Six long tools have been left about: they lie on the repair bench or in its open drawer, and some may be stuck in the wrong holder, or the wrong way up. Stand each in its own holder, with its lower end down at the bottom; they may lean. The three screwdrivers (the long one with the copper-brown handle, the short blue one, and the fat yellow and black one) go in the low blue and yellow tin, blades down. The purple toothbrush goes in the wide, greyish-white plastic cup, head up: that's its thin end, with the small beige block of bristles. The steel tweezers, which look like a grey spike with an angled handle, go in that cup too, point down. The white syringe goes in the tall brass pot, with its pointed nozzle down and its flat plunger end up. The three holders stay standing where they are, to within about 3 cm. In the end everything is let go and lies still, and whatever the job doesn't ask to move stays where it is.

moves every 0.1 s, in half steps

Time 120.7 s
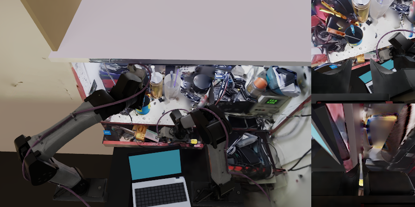C558 R538757345490599501504500600004 L482661362529565570594497465039

hold
hold
hold
hold
hold
R497486499
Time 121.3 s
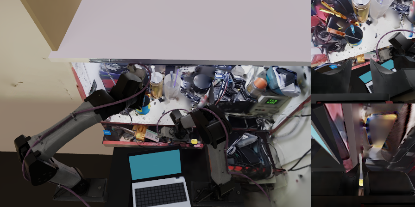C558 R538757345491600500505500600004 L482661362529565570594497465039

R499472496
R495452498
R490442497
R483432489
R481426483
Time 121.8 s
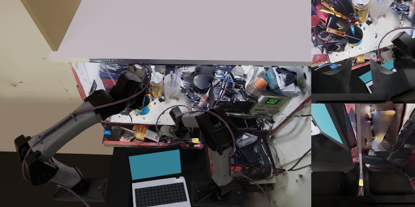C558 R537745342491600500504501600004 L482661362529565570594497465039

R483444487
R478446487511498496497
R472444482515496488497
R480456486513496489497
R481458501520496486497
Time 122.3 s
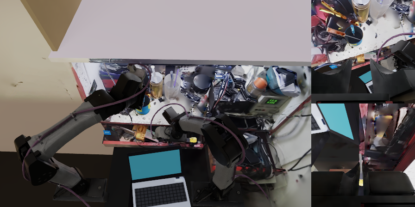C558 R532733338494600505500494600004 L482661362529565570594497465039

R485458505528492477497
R480452516535488472497
R481450528540486470497
R485450546542488470497
R481448558544486469497
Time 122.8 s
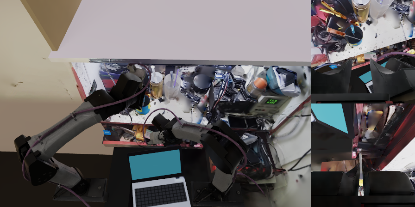C558 R528726339510596524486477596004 L482661362529565570594497465039

R473444567547486470497
R472446570547484470497
R474452569545482466497 L510504498502504506523
R474458569545482465497 L518510496503508509523
R472458568544480463497 L534516494506516517513
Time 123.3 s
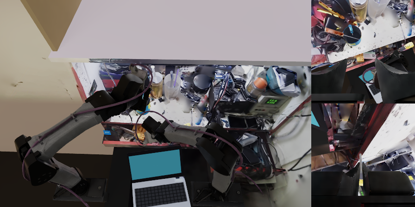C558 R523717348520583551470456584004 L484662360530565570592498462061

R469454567543480461497 L542522498509522524500
R466450566542482459497 L548522504512528532500
R466450566542482459497 L550512509514530533500
R463448562544482458497 L549498512519532534500
R464444558543484454497 L546492511519534536500
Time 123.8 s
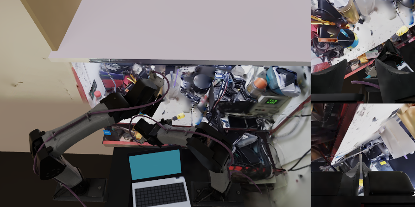C558 R517710358526565572453443568004 L493665358532567567584513447062

R460442553540486451497 L547492506520534537500
R455440551540486451497 L548494504518534538500
R454440544538490452497 L545508507517530534500
R459446534532494452497 L542518515515522529500
R465454528526496454497 L534522517513516523500
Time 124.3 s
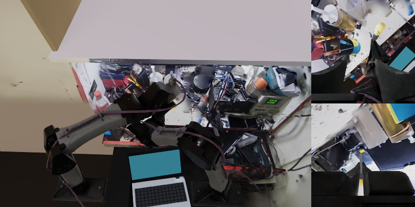C558 R507699367529537588435440546004 L504666357534567566565534432062

R475468520517498464497 L528516518510510516500
R480474514511502466497 L518510521508506510500
R477480513511502472497 L515506524506502504500
R473482512511502479497 L513508525505500502500
R476486511510502479497 L511512526
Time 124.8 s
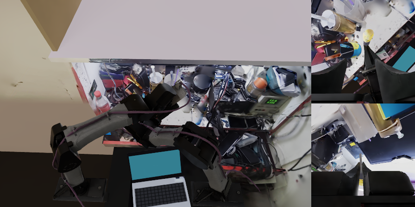C558 R504694368531526591427445540004 L507668358533567566560539430062

R478488510510502479497 L511512524
R478490510508504482497 L511512524
R479492508507504478497 L509512524
R479496508506504483497 L507510525
R486498507503502486497 L504508524
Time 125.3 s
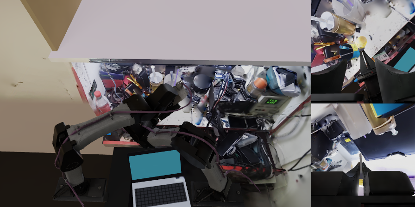C558 R501691369532520593424447538004 L508670359533567566559539430062

R488502507502502489497 L503506520
R489504506503504490497 L504506518
R491506505502504493497 L504504518
R491506505502504493497 L504504518
R491506505502504495497 L503506514
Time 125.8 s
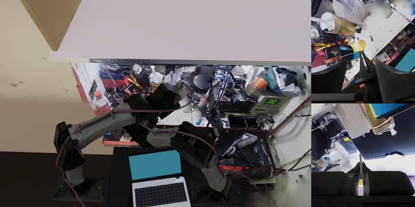C558 R500691370533518593423449538004 L508670361533567566560540430062

R492506503 L501502508
R496504501 L501500504
L501498502
L499498503
hold
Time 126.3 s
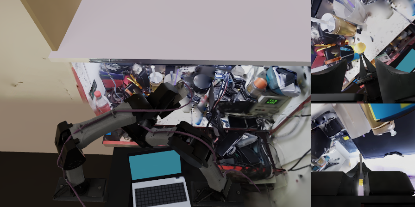C558 R500691370535517592422450538004 L509670361533567567560540430062

hold
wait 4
L506510511
L510520522499502503500
L513530529
L515536531
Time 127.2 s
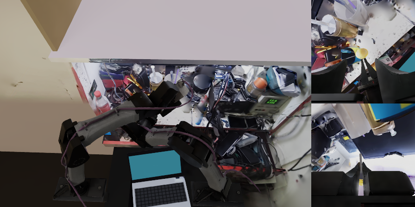C558 R500692370535517592422450538004 L510672365532567567560541431062

L517530524
L517524517
L511514507496504499494
L509508501496504499494
L507504495497504499489
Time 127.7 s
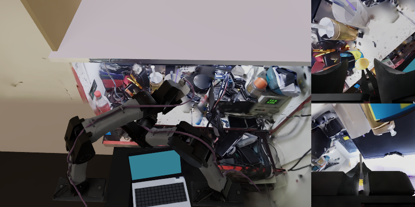C558 R500692370535517592422450538004 L512677369531567568560541431055

L504504494497504499492
L504506492496504499486
L504506492496504499490
L502506493496504499460
L501504496498502501460
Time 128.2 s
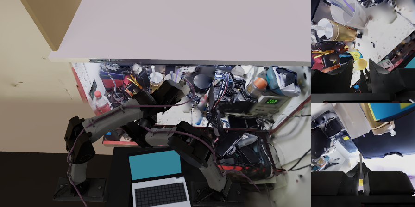C558 R500691370535517592422450538004 L512677369532567567559540430033

L499504496498500501467
L497504497498500501467
L499502496498500501467
R500500500500498500526 L497502499
R500500500500498500526 L497502499
R502502499497500497518
R504504499
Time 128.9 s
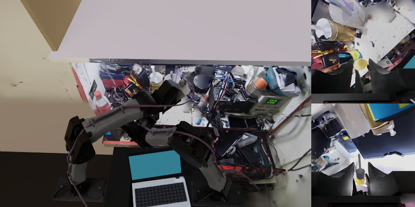C558 R500692370535517592422451539029 L512677368533568566559540429033

hold
hold
R494496489
R490494478
R485490465
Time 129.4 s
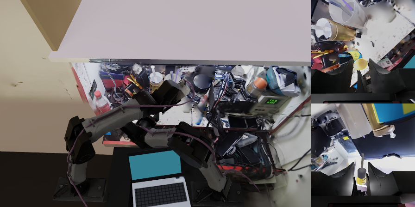C558 R499693368534519592420455539029 L512677368533568566559540429033

R482482457505500509500
R492480443510500511500 L490496508502494495490
R503478433514500514500 L480494516505490490490
R532480431513502512500 L463490526508482482490
R561484433513504512500 L445484531509476478490
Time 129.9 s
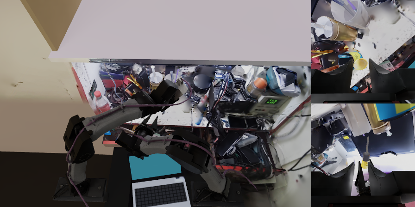C558 R497695356531520593418457537029 L510680372532566568563538433033

R560480455513504512500 L452468520510480479490
R561482463510504511500 L446456522513476472490
R566486465509504507500 L439458526515472467490
R571486466506504504500 L426470531515466465490
R571486468505504502500 L421480535514462463490
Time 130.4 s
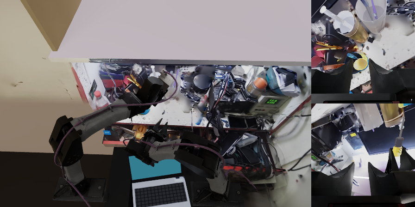C558 R509695349532519593420453537029 L499676381531554578580530448033

R564484472506504504500 L429496526513462461490
R561484474505504502500 L433510520512462462490
R558486477505504502500 L441526513509464461490
R556486478505504502500 L447536511508464459490
R550486480504504501500 L458550507507466461490
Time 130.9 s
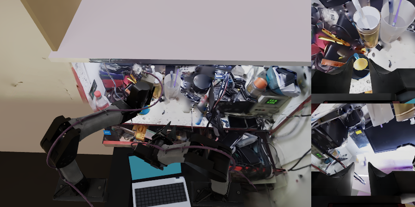C558 R518695345533519593421452538029 L488682387524542588594514468033

R549486482504504501500 L468560505505468462490
R545488484504504501500 L482562502504474469490
R546488485 L490574502499478479490
R542488487 L493576498496484489490
R540488487 L496562495497488491490
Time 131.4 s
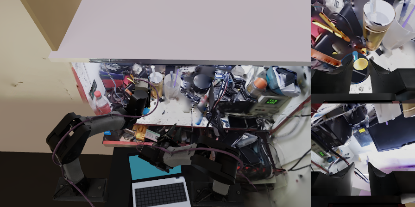C558 R525695342533519592422451539029 L485692389517534593598495483033

R531488491 L497538492498494494490
R523488494 L497522492
R520488497 L497516491499496498514
R518488498 L497516491500498500513
R518488498 L497516491498498501511
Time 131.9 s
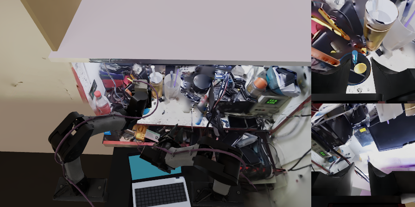C558 R526695341533519592422451538029 L485694390517533593599493485045

R518488496 L497520491
R514490497 L497516492
R508494499 L496512495
R506496498 L497494486
L497476480
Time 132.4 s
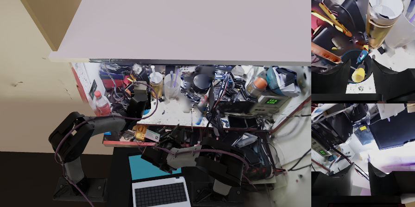C558 R527694341534518592422451538029 L484696389515534593599494486045

L496448465
L497412456
L500406470509500490500
L494404466511500490500
L484420455507502495500
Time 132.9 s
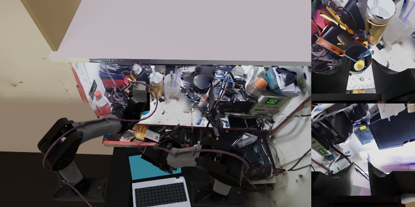C558 R528693341534518592421452538029 L483689381515536592599495486045

L478416440507504495500
L486422456508504493500
L481430454508504493494
L472446442507506495494
L468448435508508497500
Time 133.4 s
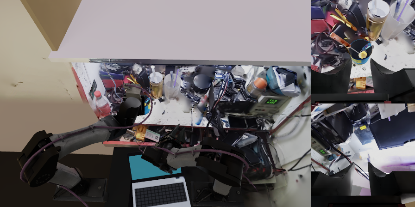C558 R528693341534518592422451538029 L478679370518534592598495483040

L474444446507508495500
L477450455508506497500
L479462461506506498500
L481470464506506500500
L483472470506506500500
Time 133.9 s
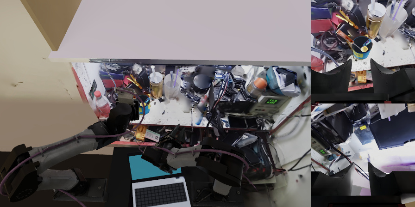C558 R528693341534518592422451538029 L474673362522531592598492480040

L486474473504506501500
L487476475504506501500
L488474479504506501500
L490476478505506502500
L490476478505506502500
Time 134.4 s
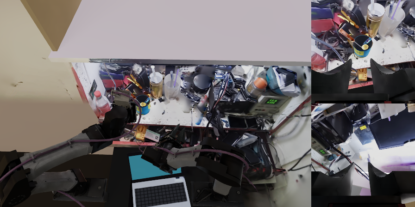C558 R528693341534518592422451538029 L472671359523530592597492478040

L491480482503506503500
L493482488
L497482491
L497484492
L497482492
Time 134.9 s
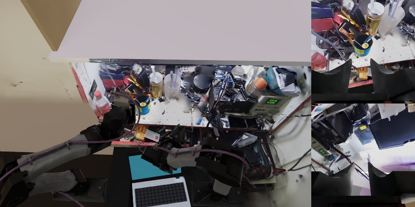C558 R528693341534518592422451538029 L471671358524531592597493477040

L497482492
L498484494
L501490496
L501496497
hold
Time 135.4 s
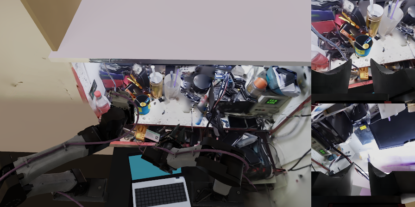C558 R528693341534518592422451538029 L471669357524530592597494476040

hold
hold
hold
hold
hold
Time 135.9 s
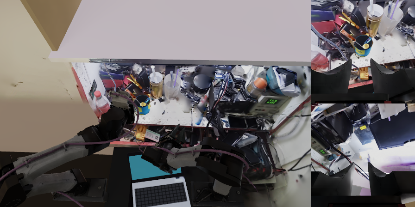C558 R528693341534518592422451538029 L471669357525529592597494476040

hold
hold
hold
hold
hold
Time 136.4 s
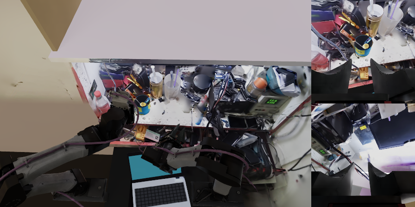C558 R528693341534518592422451538029 L471669357525529592597494476040

hold
hold
hold
hold
hold
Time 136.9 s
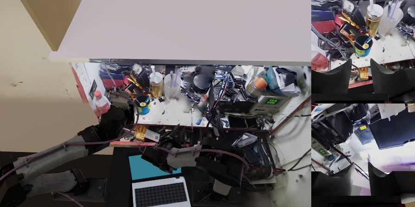C558 R528693341534518592422451538029 L471669357525529592597494476040

done
